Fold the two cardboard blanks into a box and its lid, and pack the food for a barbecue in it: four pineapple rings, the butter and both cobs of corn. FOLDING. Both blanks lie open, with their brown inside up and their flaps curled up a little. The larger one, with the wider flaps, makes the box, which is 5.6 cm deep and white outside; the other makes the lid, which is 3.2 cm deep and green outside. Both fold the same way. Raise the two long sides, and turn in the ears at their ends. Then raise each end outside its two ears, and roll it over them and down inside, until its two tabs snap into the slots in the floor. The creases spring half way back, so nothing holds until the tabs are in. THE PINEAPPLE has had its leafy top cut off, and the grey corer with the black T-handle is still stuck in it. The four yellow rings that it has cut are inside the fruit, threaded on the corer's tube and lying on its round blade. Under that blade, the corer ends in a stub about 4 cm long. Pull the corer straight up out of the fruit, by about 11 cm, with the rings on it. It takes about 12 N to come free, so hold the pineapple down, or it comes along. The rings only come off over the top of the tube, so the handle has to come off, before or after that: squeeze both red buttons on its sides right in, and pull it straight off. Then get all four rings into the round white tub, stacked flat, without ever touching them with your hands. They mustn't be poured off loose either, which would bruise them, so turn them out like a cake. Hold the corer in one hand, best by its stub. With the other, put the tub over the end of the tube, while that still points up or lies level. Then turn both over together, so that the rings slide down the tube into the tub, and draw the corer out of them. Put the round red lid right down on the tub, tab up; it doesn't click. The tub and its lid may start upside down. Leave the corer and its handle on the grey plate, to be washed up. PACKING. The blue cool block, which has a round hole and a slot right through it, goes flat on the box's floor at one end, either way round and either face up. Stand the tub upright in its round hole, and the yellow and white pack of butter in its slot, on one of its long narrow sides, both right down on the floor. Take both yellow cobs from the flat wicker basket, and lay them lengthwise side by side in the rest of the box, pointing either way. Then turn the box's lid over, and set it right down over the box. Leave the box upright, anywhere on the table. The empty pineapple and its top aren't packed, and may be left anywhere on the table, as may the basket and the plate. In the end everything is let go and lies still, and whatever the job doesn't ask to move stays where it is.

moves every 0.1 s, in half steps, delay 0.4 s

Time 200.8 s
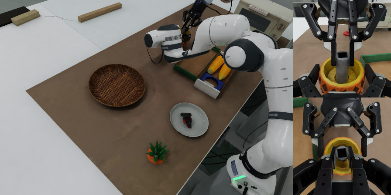C552 R578660510459582459430501572025e716580500 L582665514569523568570499429086e602595384

R500502503 L497510497
R500500500 L495520491
R500488500 L493530490
R500474500 L492542486
R500462500 L492542486
R500450500 L492542486
R499434499 L492542486
R496420496 L492542486
R496392493 L494542484
R496368490 L494542484
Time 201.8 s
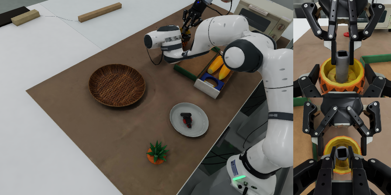C552 R578660510460582460430501571025e716580500 L582665514569521569570499429086e602596384

R500356489 L494542484
R502356487 L492542483
R503362486 L492542483
R505370485 L492542483
R507392480 L492542483
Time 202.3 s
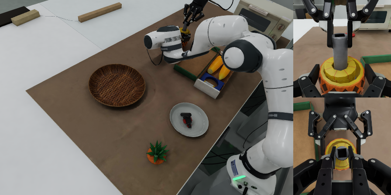C552 R578652512460583460430501571025e717579499 L582665514569521569571499429086e601596384

R507410478 L492542483
R507440478 L499520490
R507460478 L503500497
R507474478 L503500497498502504514
R507480478
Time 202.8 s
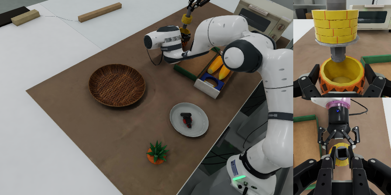C552 R577629513459582461430499572025e718576497 L582665514569521569571499429086e601596384

R507482478
R507480478
R507482480 L498476491504502499500
R505484485 L493452487512502492500
R505488490 L495424488519502482500
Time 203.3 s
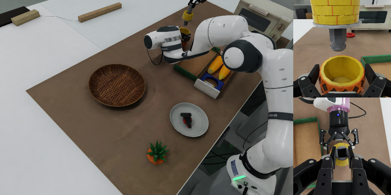C552 R577625513459582461430499572025e718575497 L582665514569521569571499429087e601596384

R503492492 L498398489527502476500
R503496494 L499398490527500476500
L500406492524500478500
L503432492518500484468
R503502500 L505452490512500489468
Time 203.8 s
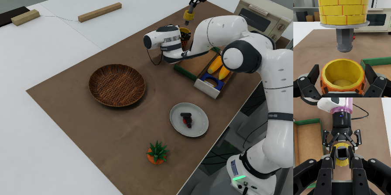C552 R577623511460583460430500571025e718575496 L582662515570516569570499429088e600596384

R503504500 L503466489507500493469
R503504500 L502470487506500495485
L501472486506500495500
L501472486506500495500
L501478486504500496500
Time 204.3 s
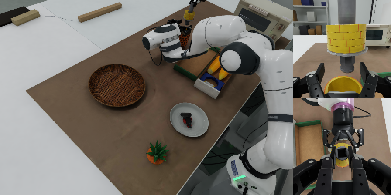C552 R577622510459582459430501572025e718575496 L582652515571504570571499429064e598595382

L502486487
L503494492
L504498496
L504502499
hold
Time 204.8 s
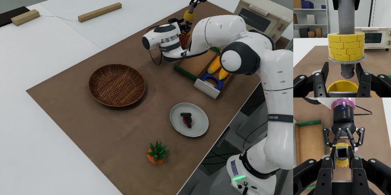C552 R578623510460582459430501571025e719575496 L581649514571501570570500429056e598594381

hold
hold
hold
hold
hold
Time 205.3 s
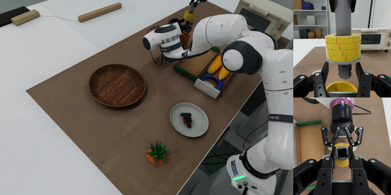C552 R578623510460582459430501571025e719574496 L582648513571500570570499429056e598593381

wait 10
L499500501
L497498500
L497500500500500500460
L499500501500500500460
L497500500500500500460
L497500500500500500461
L497502500500500500476
